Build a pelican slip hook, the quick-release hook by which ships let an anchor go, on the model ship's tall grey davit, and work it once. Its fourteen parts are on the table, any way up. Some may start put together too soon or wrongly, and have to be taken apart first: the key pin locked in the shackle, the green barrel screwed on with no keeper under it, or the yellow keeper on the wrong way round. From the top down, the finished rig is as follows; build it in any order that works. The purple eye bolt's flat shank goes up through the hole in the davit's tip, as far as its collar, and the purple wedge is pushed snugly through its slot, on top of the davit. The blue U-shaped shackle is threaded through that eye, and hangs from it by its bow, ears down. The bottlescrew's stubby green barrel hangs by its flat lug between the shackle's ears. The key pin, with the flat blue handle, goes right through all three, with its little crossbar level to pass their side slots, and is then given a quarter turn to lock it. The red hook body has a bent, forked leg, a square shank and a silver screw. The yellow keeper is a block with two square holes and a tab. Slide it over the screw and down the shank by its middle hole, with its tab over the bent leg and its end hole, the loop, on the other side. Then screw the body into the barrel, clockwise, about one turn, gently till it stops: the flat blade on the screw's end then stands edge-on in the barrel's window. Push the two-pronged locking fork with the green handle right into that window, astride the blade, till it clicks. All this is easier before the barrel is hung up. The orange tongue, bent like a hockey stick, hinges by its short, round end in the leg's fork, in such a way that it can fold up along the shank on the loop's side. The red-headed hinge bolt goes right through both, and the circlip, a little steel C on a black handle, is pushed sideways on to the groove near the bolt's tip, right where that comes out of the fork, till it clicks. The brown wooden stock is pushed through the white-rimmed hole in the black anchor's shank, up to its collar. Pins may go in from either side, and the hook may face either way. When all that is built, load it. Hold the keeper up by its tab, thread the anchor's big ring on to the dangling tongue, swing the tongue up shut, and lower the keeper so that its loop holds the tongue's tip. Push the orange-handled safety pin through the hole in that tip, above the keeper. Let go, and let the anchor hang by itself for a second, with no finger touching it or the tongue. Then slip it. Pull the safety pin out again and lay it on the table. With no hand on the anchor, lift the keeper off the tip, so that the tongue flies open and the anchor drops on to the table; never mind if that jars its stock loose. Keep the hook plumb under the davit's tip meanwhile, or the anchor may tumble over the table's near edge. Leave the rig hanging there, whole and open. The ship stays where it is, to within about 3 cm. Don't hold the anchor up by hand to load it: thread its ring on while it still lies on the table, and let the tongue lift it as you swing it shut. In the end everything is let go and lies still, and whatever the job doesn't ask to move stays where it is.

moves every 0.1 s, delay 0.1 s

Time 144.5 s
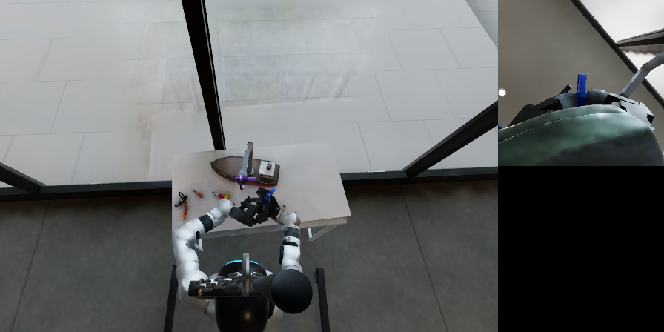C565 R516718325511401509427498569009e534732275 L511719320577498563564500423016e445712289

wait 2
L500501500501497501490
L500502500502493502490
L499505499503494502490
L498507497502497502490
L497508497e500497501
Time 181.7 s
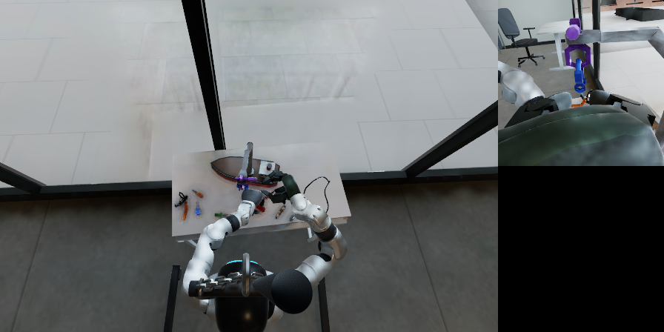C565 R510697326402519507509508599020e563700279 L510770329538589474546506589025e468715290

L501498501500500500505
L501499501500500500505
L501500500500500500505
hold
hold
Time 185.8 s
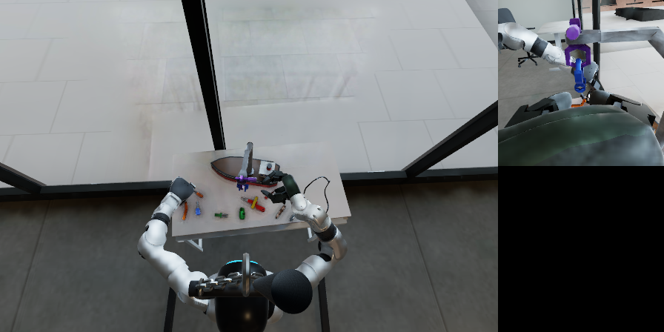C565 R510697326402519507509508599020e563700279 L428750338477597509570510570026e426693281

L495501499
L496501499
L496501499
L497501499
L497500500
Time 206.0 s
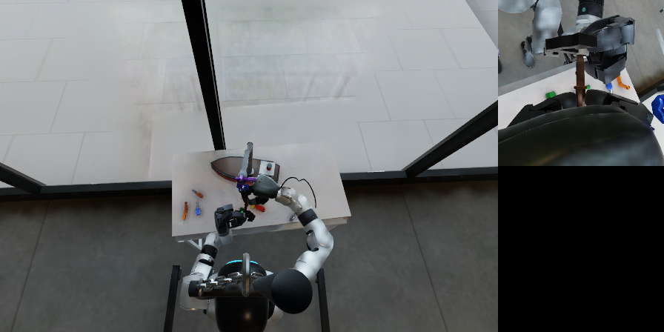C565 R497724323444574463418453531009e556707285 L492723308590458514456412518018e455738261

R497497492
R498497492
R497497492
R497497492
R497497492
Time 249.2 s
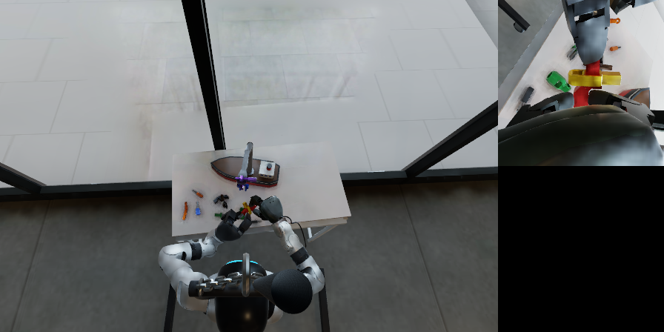C565 R502744322430570516457441568016e553731258 L493737313558537573569431479032e433720275

hold
L499500502500499507500
L499500504499499513500
L500502505499499511500
L503505504499500505500
L502505503499500501486
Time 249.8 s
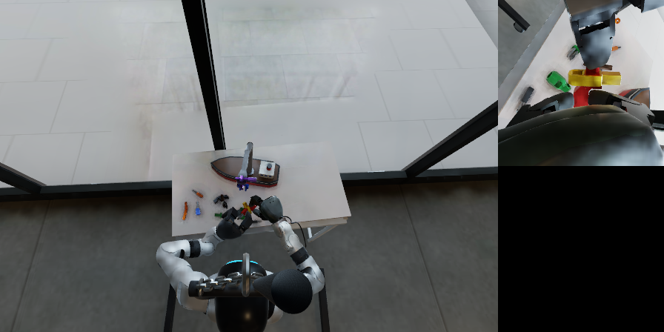C565 R502744322430570516457441568016e553731258 L493737315554542573576438480032e432718276

L500504502500499501486
L498502502500499500482
L498501502500499500486
L499501501500500500480
L500500499500500500485
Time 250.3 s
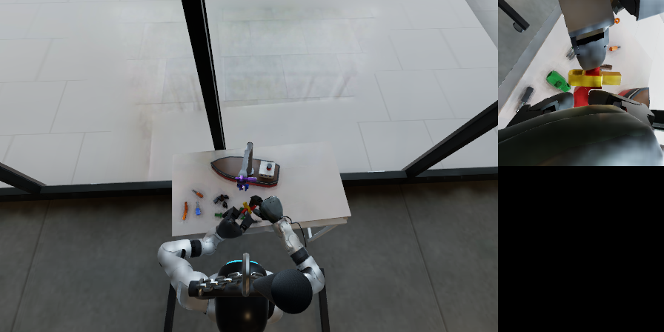C565 R502744322430569517457440568016e553731258 L493738316552543573577439481014e433719277

L501500499500501500491
L501500499500501500491
L501500499500501500491
hold
R500500500500500500514
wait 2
R500500500500500500496
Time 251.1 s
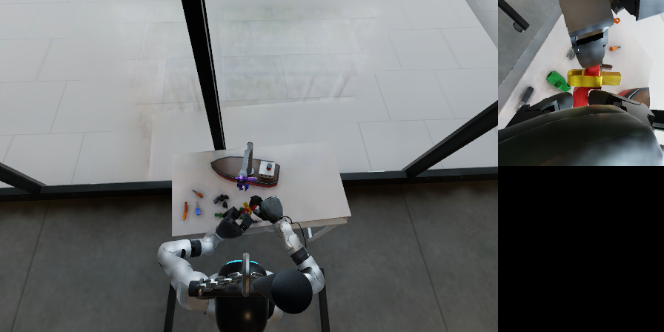C565 R503744322430569517457440568018e553731258 L494738315553543573577439480014e433719277

R500500500500500500495
hold
hold
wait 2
R500500500500500500509
R500500500500500500509
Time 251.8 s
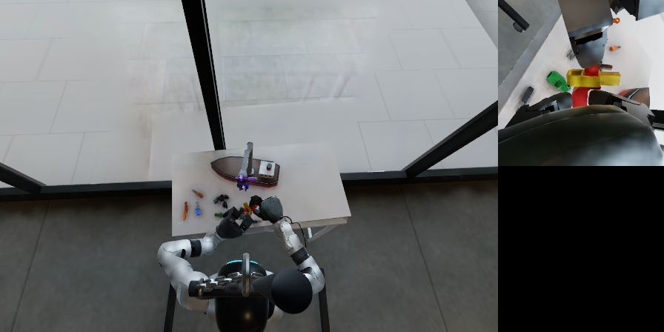C565 R503744322430569517457440568018e553732258 L494738315553543573577439480014e433719277

R498502501500500500505
R496504502500500500505
R495505503
R496503502500499500494
R498502501501499499494
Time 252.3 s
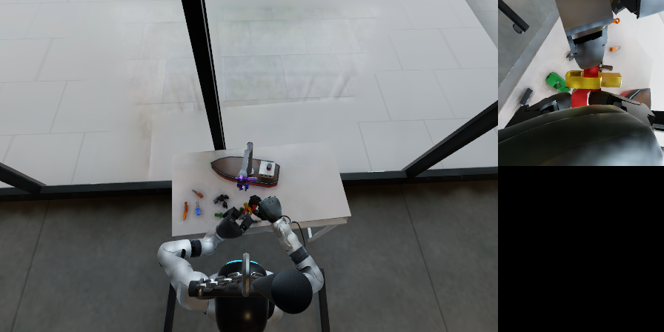C565 R501746323430569516457441568019e552732258 L494738315553543573577439480014e433719277

hold
hold
hold
hold
R500500501500500500484
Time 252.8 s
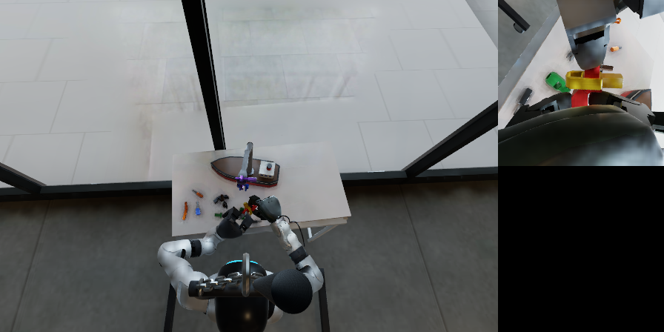C565 R501746323430570516456441568018e552732259 L494738315553543573577439481014e433719277

R500500500500500500484
R500499500500500500488
R500499500500500500488
R500499500500500500488
hold
L500500500500500500514
L500500500500500500511
L500500500500500500507
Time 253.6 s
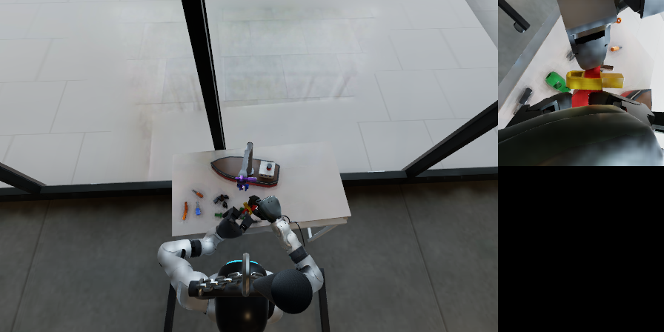C565 R501746323430570516456441568017e552732259 L494738315553543573577439481014e433719277

hold
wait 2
L500500500500500500521
L500500500500500500521
L500500500500500500517
L500500500500500500512
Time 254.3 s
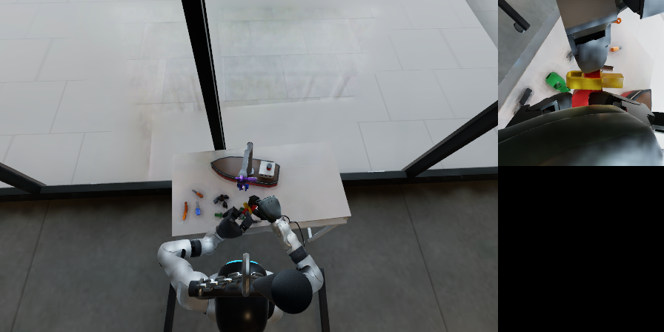C565 R501746323430570516456441568017e552732259 L494738315553543573577439480026e433719277

L501502502500500500508
L503503505500500500506
L503504507500499500506
L502503506500499500505
L501503506500499500505
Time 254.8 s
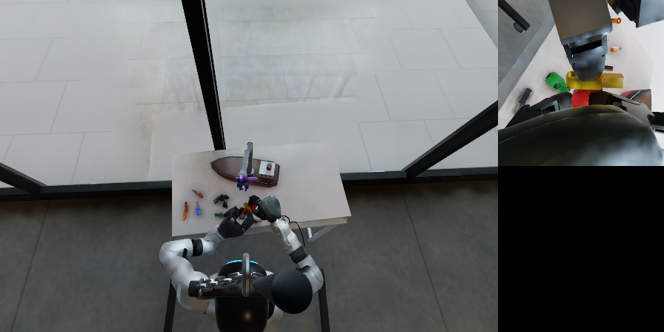C565 R501746323430570516456441568017e552732259 L495739316553543573577439480030e435719277

L502503507500499500505
L503503508500499500505
L502501506500499500493
L500500504500499500493
L499500502500500500470
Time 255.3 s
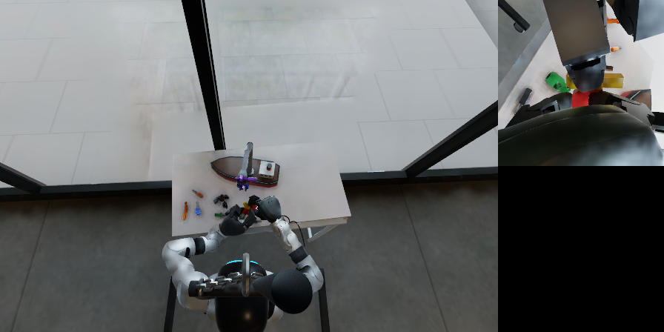C565 R501746323430570516456441568017e552732259 L496740318553543573577439481030e436720278

L499500502500500500472
L499500502501499500484
L499500502501499500485
L499500501500499500485
hold
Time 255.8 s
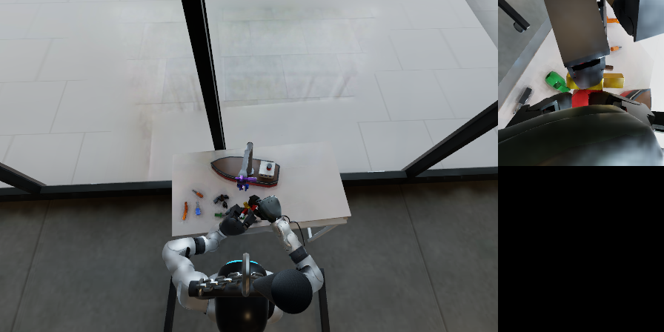C565 R501746323430570516456441568017e552732259 L496740318553543573577439480020e436720278

hold
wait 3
L499499499
L498499498
L497497495
L496497494
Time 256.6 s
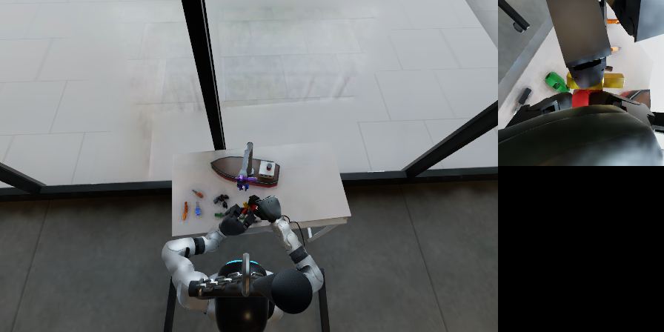C565 R501745323430569516456440567017e552732259 L496740318553544573577439481020e436720278

L496497494
R501502500 L497497493
L496497493
L497497493
L497497493
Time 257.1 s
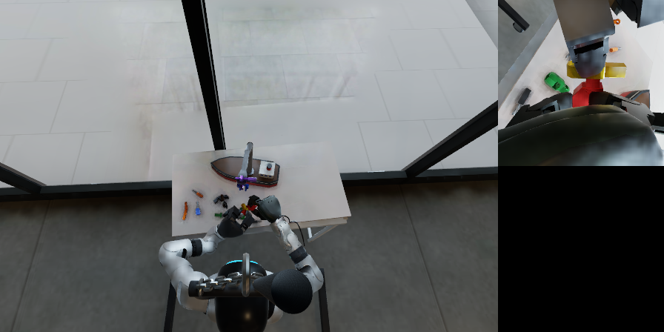C565 R501745323430569516456440567016e552732259 L494738316552544573577439482020e434719277

L497496492
L497496492
L497496492
L497496492
L497496492
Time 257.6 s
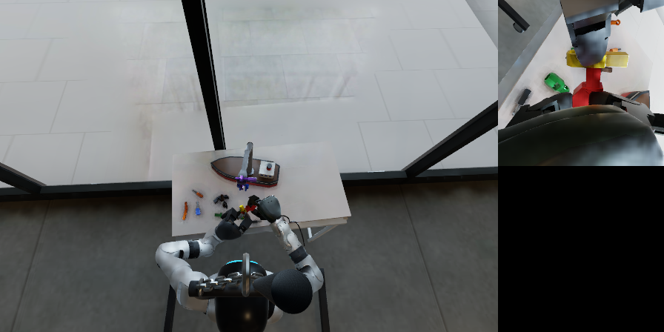C565 R501745323430569516456440567016e552732259 L492737314552544573577439482020e431718276

L497496492
L497496492
L498496492
L498496492
L498496492
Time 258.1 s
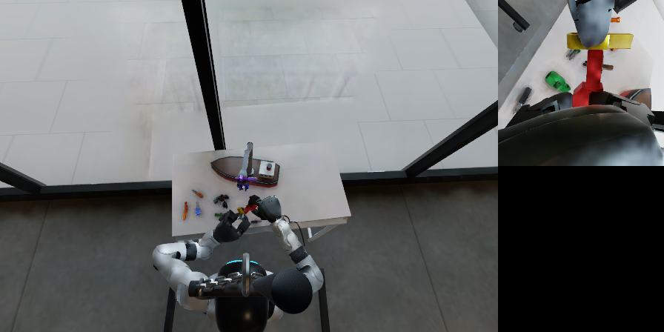C565 R501746323430570516456441568016e552732259 L491736312552544573577439482020e429717275

L498496492
L498496492
L497496491
L498496492
L497496492
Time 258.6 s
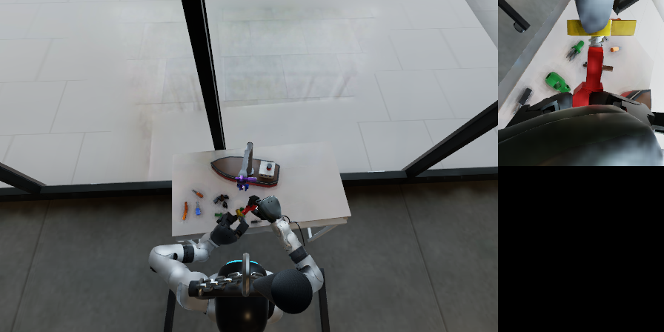C565 R501746323430570516456441567016e552732259 L489734309552544573577439482020e427715273

L497496491
L498496491
L498496492
L498497491
L498499491
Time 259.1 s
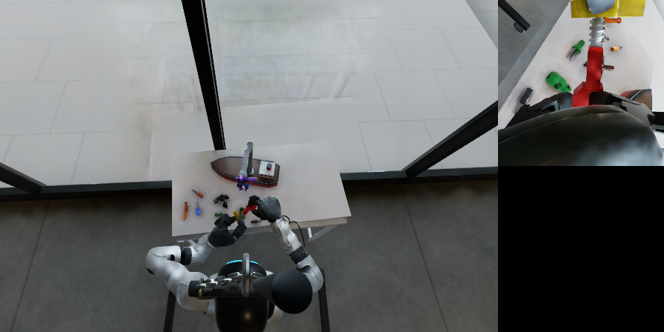C565 R501746323430570516456441568016e552732259 L487732308552543574577439482020e426714272

L499499490
L498499490
L498499490
L500500492
L502501494
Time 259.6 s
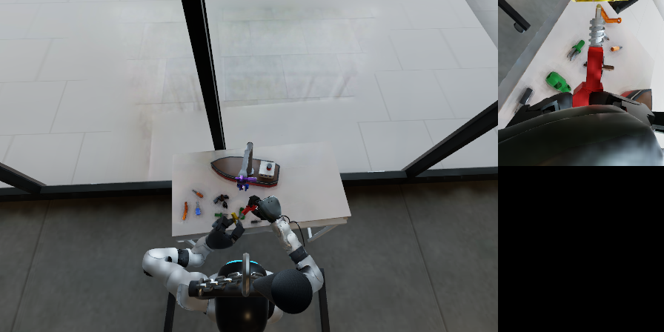C565 R501746323430570516456441568016e552732259 L485731305552543574577439482020e424713270

L502501495
L502502495
L502502495
L501502496
L501501497
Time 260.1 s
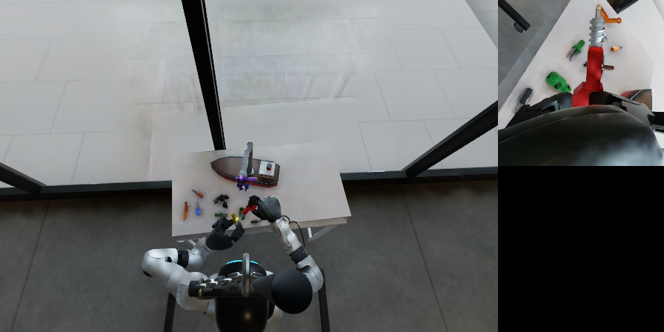C565 R501746323430570516456441568016e552732259 L486731304552543574577439481020e424712270

hold
hold
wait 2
R503500507505506501490 L494495495496500496490
R506500513511511502490 L488491489492498493490
R510501517514516503490 L487492493487496489490
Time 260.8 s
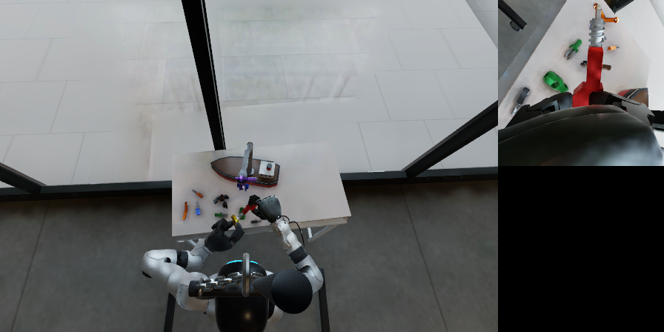C565 R501745325430567524461436566016e550733259 L484730302554545572575436484020e423712269

R512503518514517502490 L492494500485495485490
R511503518515517502490 L495498506484494484490
R511503518515516502490 L495500507483494485490
R511503517515516502490 L495500508483494485490
R511503517514516501490 L496500509483495484490
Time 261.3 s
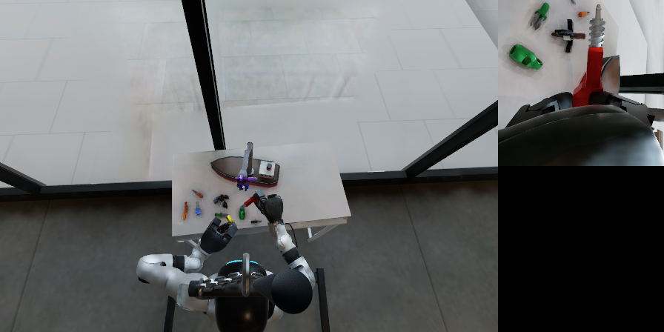C565 R506745333436554555480420557016e544736259 L481729303559549565560420507020e421711266

R511504517514516501490 L496501510483495484490
R511504517514516501490 L497501510482495484490
R510504517514516501490 L498501510482495484490
R510504516514516501490 L498501510483494484490
R509505516514516501490 L499501510483494484490
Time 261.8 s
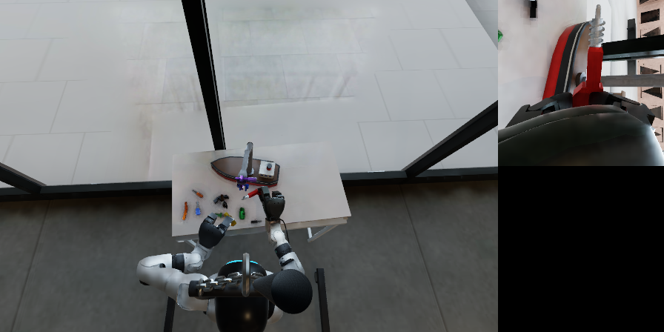C565 R510744340450539577495409542016e537737263 L480730306564551557541414530020e421712264

R508506515514516501490 L498501510483494485490
R506507509508510500490 L498500511483495484490
R502508502502504499490 L499501511483495484490
R499505498 L499500512483495484490
R496502499 L498502512483494485490
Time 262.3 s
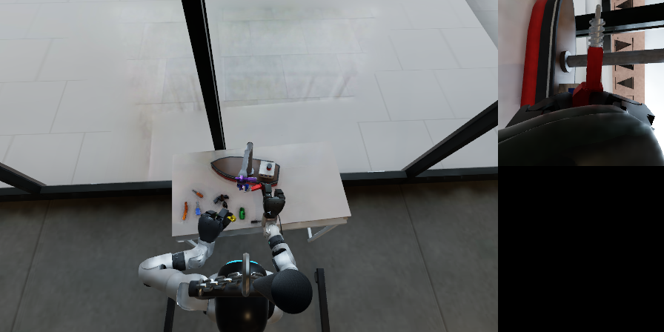C565 R514745345464526590502404528016e530735270 L480731310572549550518418555020e422714264

R495502499 L498502513483494485490
R495502499 L498502513483494485490
R496501499 L498502513483494485490
R496500499 L498502513483494484490
R497500500 L498501513483494484490
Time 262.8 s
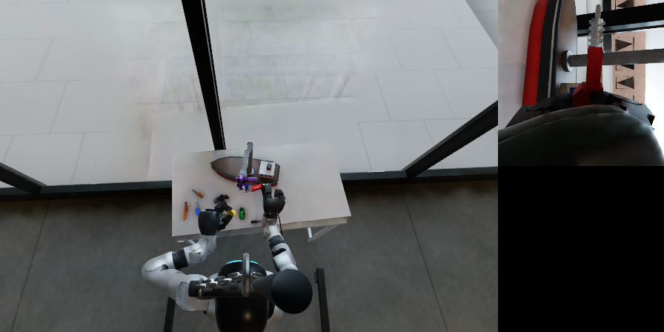C565 R514746345464526589501404528016e530735270 L480732315579544543494436577020e423717264

L498501514483494484490
L498501514483494485490
L498503514483494485490
L498503514483494485490e509511501
L499502515483494484490e511511503
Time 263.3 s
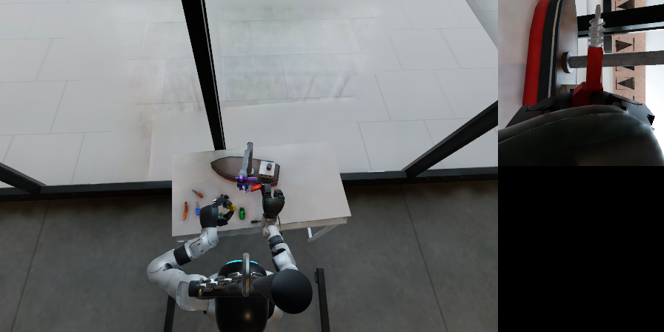C565 R513746345463526589501404528016e530735270 L480734319585535539475461589020e427721265

L498502516483494485490
L498502516483494485490
L499501516483494485490
L501501515483494484490
L502502516483494484490
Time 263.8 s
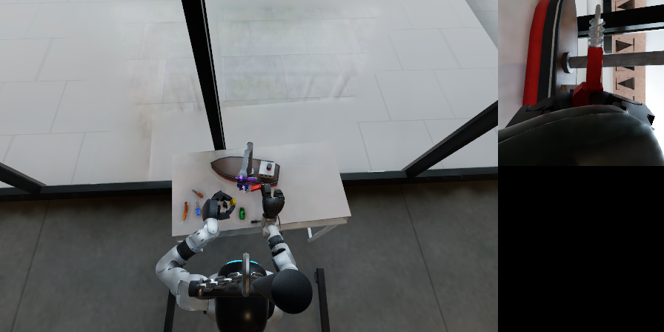C565 R513746345463526589501404528016e530735270 L481735325589526538462492592020e432725267

Re495501498 L504502517483494484490
Re495501498 L506502515487496488490
L506502512492497493490
R502502500 L506500509496498496490
R500502499 L506499508497499496490
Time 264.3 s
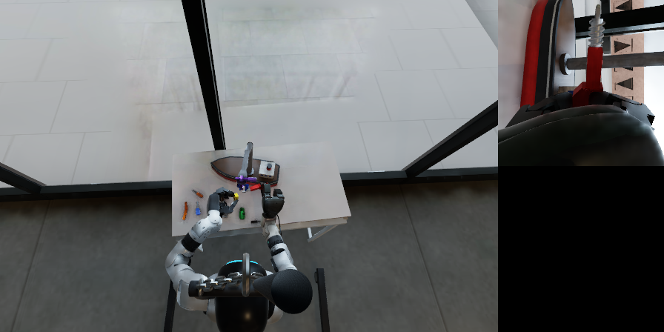C565 R513745345463525589501404528016e529735270 L484737330590520539458514590019e437726271

R500502499 L506499507497499496490
L506499507497499496490
L507498507498499496490
L504497506
L503497504
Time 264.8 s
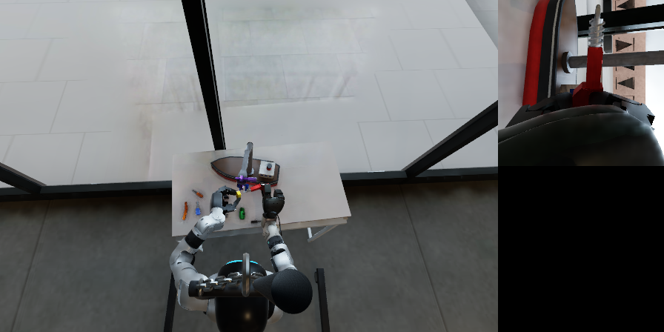C565 R513746345464526589501404528016e529735270 L486738332590518540457519588019e440727273

L502496503
L502495503
L502495503
L502495502
L501497502
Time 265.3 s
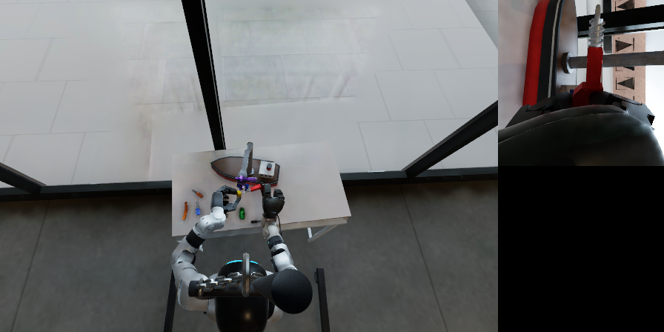C565 R513746345463526589501404528016e529735270 L487738332590518540457519588019e440727274

L500498501
L500498501
hold
hold
hold
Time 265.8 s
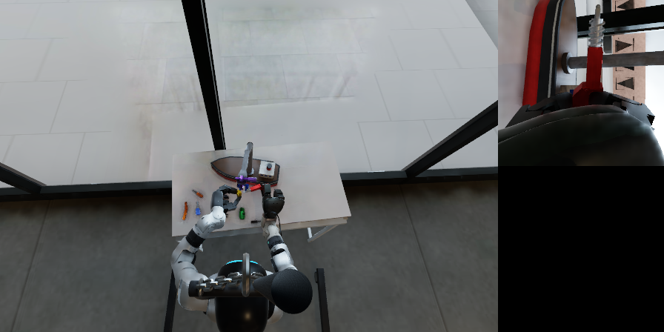C565 R513746345463526589501404528016e529735270 L487737333590517541457519588019e440727274

hold
L500502503500501500490
L500504505500502499490
L499506506501502499490
L501505505
L502503504
L504502503
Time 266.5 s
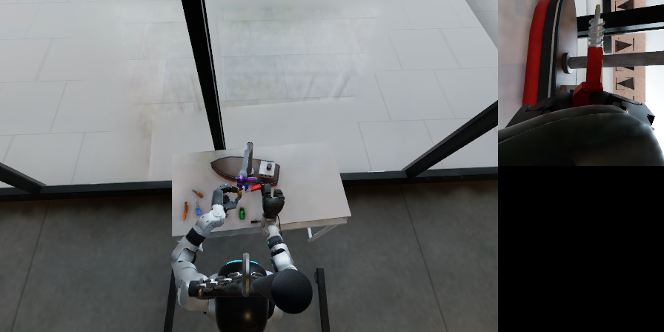C565 R513746345463526589501404528016e529735270 L488738335591515539459520589019e441726275

L505502502
L503502502
L501502501
hold
hold
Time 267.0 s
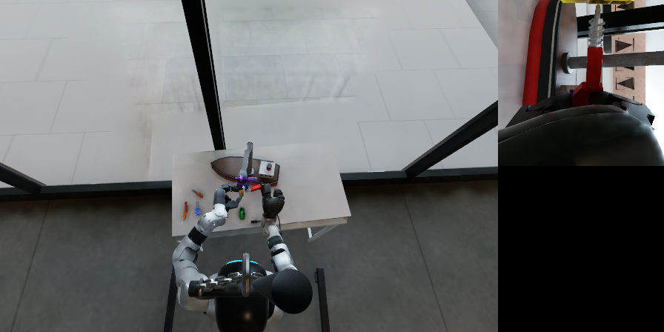C565 R513746345463526589501404528016e529735270 L489739335591515538459520589019e442727275

hold
hold
L498501500
L496500500500500499490
L498500501
L500501501
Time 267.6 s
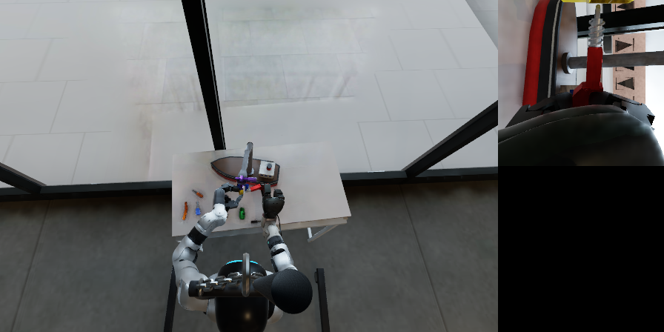C565 R513746345463526589501404528016e529735270 L489739335591515538459519589019e442726275

hold
hold
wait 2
L501500500
L502501501
L504501502
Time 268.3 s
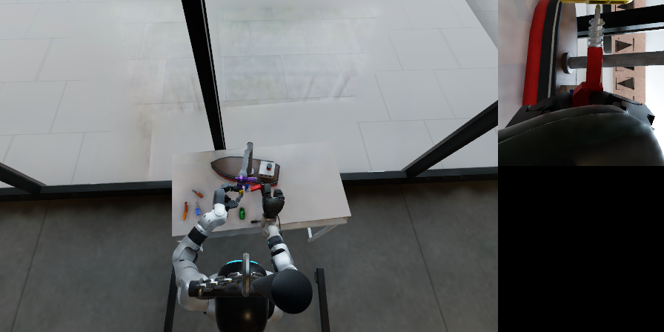C565 R513746345463526589501404528016e529735270 L489739335591514539459520589019e442727275

L506501503
L507501502
L507501503
L507501503
L507501503
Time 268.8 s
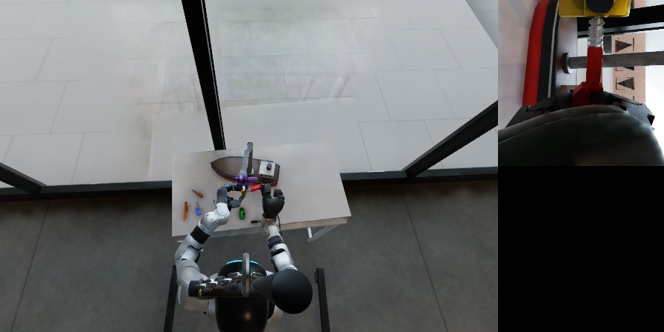C565 R513746345463526589501404528016e529735270 L491739336591514538460521589019e444727276

L506501503
L507501503
L507501503
L507501503
L507501503
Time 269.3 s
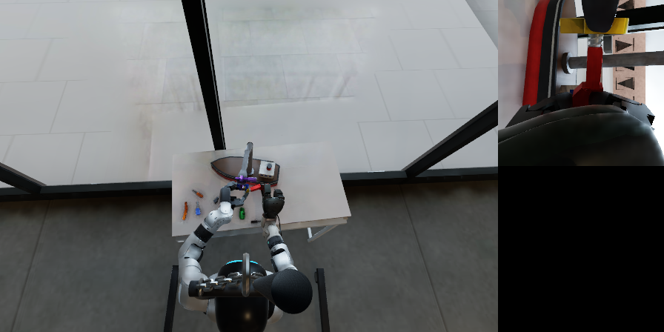C565 R513746345463526589501404528016e529735270 L495740338591514538460521589019e447727278

L507501503
L507501503
L507501503
L507501503
L507501503
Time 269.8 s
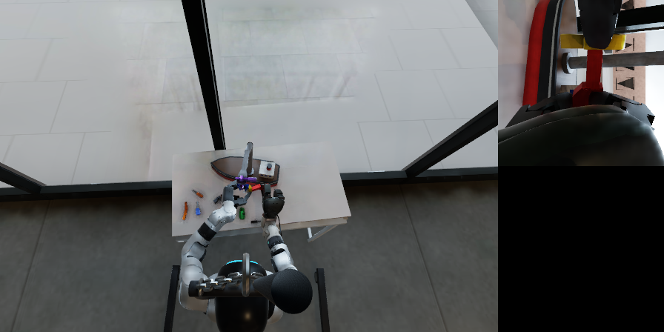C565 R513746345463526589501404528016e529735270 L498740339591514538459521589019e449727279

L507501503
L507500503
L507500503
L508501503
L507501503
